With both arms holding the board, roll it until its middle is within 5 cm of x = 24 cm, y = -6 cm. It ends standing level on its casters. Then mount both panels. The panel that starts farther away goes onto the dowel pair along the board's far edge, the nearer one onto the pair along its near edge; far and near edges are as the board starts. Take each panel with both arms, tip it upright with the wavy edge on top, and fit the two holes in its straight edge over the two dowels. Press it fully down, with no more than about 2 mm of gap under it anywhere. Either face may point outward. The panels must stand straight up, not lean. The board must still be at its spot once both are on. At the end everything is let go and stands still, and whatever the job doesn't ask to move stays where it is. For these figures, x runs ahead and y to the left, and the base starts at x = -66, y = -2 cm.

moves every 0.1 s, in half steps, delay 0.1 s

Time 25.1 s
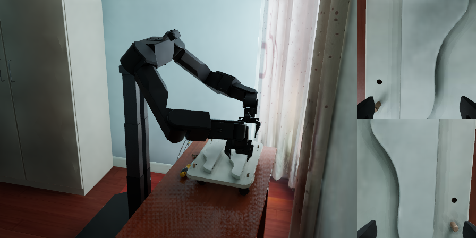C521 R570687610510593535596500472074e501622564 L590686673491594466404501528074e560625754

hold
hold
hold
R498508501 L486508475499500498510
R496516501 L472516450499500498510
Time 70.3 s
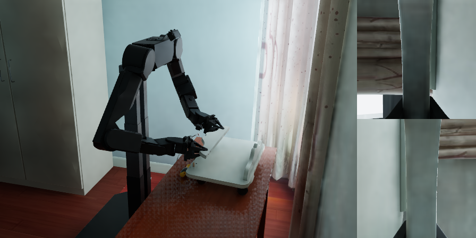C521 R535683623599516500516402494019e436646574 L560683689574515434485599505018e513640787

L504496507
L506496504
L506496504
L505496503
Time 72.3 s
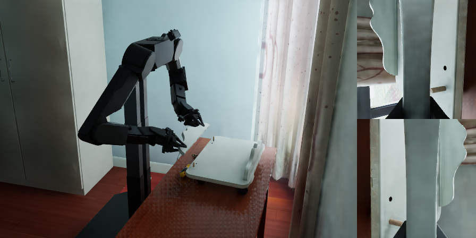C521 R509685634590544508544412482019e424638570 L533684700567544440456588516018e506629799

R447520506505500523490 L453516517508502518490
R453522504505500522490 L461518515508502518490
R454524502503500522490e479486500 L463522514508502518490
R454522502502500520490e477488501 L463520514507502517490
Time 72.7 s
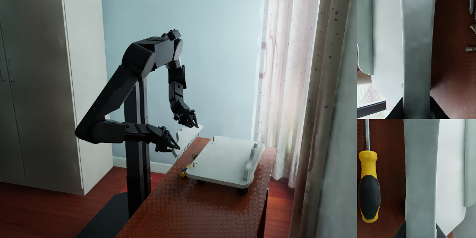C521 R501688637582556511557421478019e422636569 L525687703559556442443580520018e505627801

R468516498502502514490 L476514510506502511490
R485518492499502509490 L493514504504502505490
R496520487498502507490 L502518499
R501520485 L506518498
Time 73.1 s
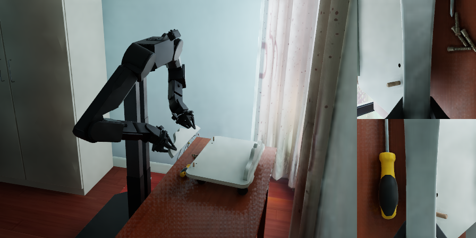C521 R497690639578561513562426476019e421635570 L522689704555561443438575522018e505626801

R504522486 L510516497
R508524485 L511520496
R509524482 L515520493
R510524480 L515520493
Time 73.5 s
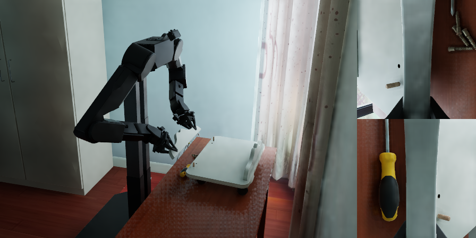C521 R499691638578561513563426475019e421636570 L523690704554561443438575522018e506626801

R507520481 L510518497
R501516485 L506514498
R500514485 L503512497
R500514485 L503512497
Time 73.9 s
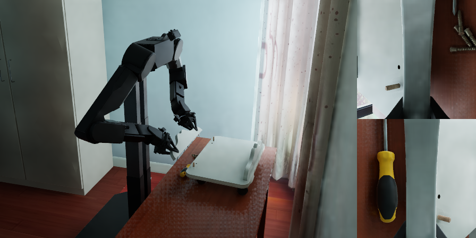C521 R500692638578561513563426475019e422636570 L524691703554561443438575522018e506627800

R500514485 L504512499
R500514485 L504512499
R498514488 L503510501
R498512488 L502508499
R499510490 L501508502
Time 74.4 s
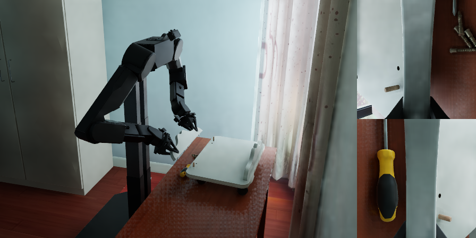C521 R500693637578562512563426475019e422636570 L525692703554561443438575522018e506628800

R498508492 L501504504
R498508492 L501504504
R498508492 L501504504
R498508492 L501504504
R498508492 L501504504
R498508492 L501504504
R498508492 L501504504
R498508492 L501504504
R498508492 L501504504
R498508492 L501504504
R526506481 L527498493504500501490
R552506471500500500490 L555492480
R553496470 L558482479502500493490
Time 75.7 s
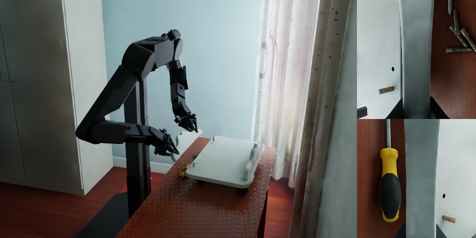C521 R502694636576563513564428475019e423637570 L527693702553564444436573524018e508628799

R542496474 L549484482
R537502478 L539492485
R543502476 L546494485
R535508478 L540500487
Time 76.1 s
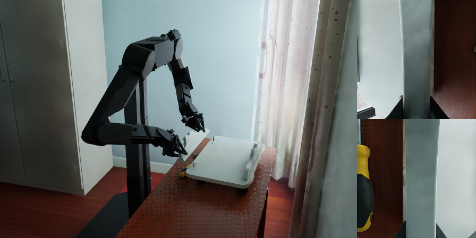C521 R512693633578562514563426475019e428638568 L536691699554563444438574525018e512630797

R518520484 L523510493
R518518484 L521510493
R514516485 L519508494
R512516486 L517506495
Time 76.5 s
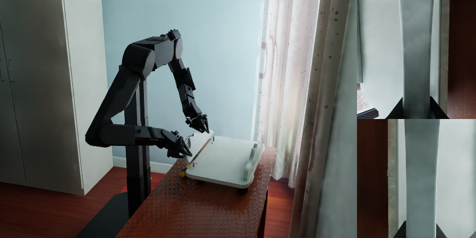C521 R516694631578561513562426475019e431639568 L541692697554563444438575525018e514631795

R510514486 L515506495
R510514486 L513506496
R510514486 L515506495
R510514486 L515506495
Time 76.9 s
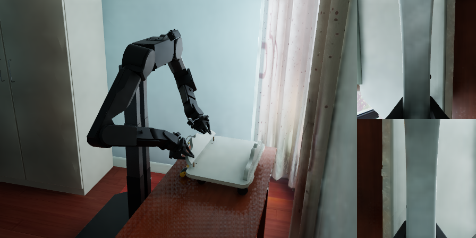C521 R518695630578561513562426475019e433640568 L543693696554563444438575525018e515632794

R508514487498502507490 L513506496501500504490
R506516487499502511490 L511506496502500508490
R503512489501500516490 L510506499507500515490
R499510490505500523490 L506506498509500522490
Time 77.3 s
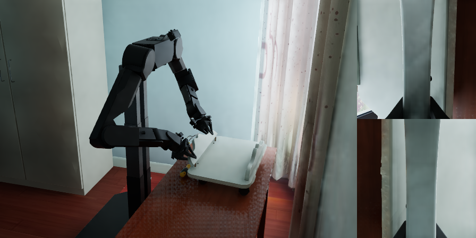C521 R521696629575564514565429473019e435640568 L546693695552566445435572525018e517632793

R495508491505498528490 L502506499510500526490
R491508492506498532490 L498504501512502530490
R491508492509498535490 L500502500512502532490
R493508490509498535490 L500504500515502533490
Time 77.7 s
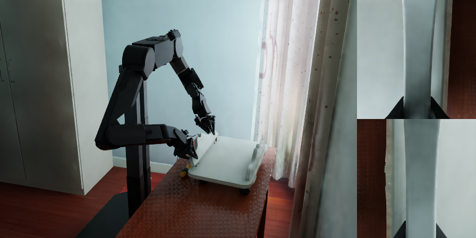C521 R522696629561577520578447468019e440639565 L547693695537579451422555529018e523630792

R496508489507498534490 L502506499514502531490
R498508488506498532490 L508506499514502529490
R498510488506498532490 L511508501514500531490
R497512490506498532490 L513510500514500529490
